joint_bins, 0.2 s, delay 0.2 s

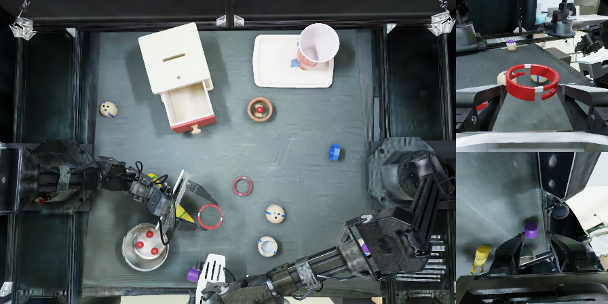R joints 27 42 -24 -4 47 -136, -271 94 37, -13 39 -91, -95 20 23, 46. L joints -1 14 58 25 -67 -7, -95 51 103, -42 -90 -14, -91 42 0, 56. Camera 3 -6 849, 8 1 -100, 0 -100 -1

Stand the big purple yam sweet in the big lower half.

128 128 128 128 128 128 187 128 128 128 128 128 128 67
